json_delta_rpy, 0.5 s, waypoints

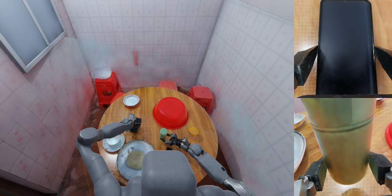R 506 -67 87, 54 77 -34, 82 -57 0, 60. L 667 199 24, 54 -13 -83, -24 -97 0, 80. Camera -75 57 1192, 69 2 -72, 3 -100 0

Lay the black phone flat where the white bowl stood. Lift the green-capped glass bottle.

{"right": {"position": {"x": 14.8, "y": 22.8, "z": 0.5}, "rotation": {"roll": 0.0, "pitch": -0.2, "yaw": 2.9}, "grip": 0.22}, "left": {"position": {"x": 8.4, "y": -13.1, "z": -1.5}, "rotation": {"roll": -0.7, "pitch": -1.3, "yaw": 0.3}, "grip": 0.44}}
